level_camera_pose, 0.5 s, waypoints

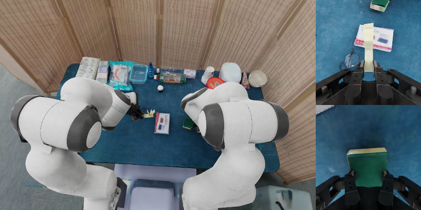R 224 1062 472, -23 97 8, -32 0 -95, 46. L -89 999 503, 53 85 4, 10 -1 -99, 16. Camera 1104, 1 87 50, 100 -1 0
R556765368477597508468500405046 L478750376553585504510499401016

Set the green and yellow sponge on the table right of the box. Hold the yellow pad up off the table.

R554770370475597509468500405046 L478749375552585505510500401000
